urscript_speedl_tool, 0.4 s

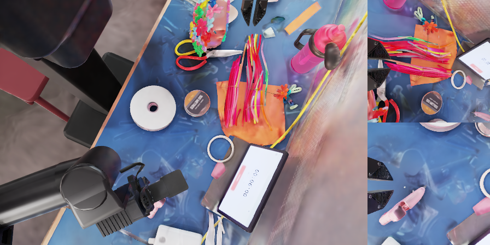R -104 761 -48, 4 99 10, 42 8 -90, 15. L 195 690 426, 1 82 -57, -100 0 -1, 14. Camera 875, 0 98 18, 100 0 0

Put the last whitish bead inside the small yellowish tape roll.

speedl(in_tool([-0.009, -0.008, 0.087, -0.13, -0.06, 0.68]), a=5) # right
rq_move(221) # right
speedl(in_tool([0.000, 0.000, 0.000, 0.00, 0.00, 0.00]), a=5) # left
rq_move(218) # left
